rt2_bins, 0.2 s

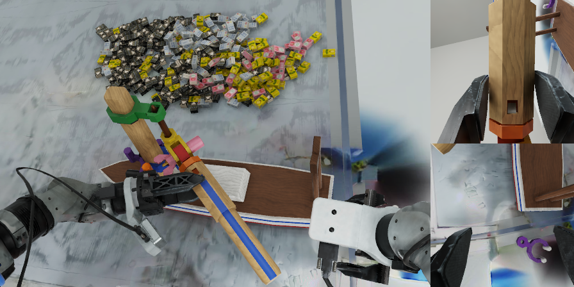R 233 -215 142, 30 48 -82, 95 -15 27, 70. L 300 -8 151, 24 -97 -7, 18 11 -98, 36. Camera 0 -198 717, 53 25 -81, 14 -97 -21

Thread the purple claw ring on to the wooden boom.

0 127 125 122 104 125 144 36 128 128 128 128 128 128 255
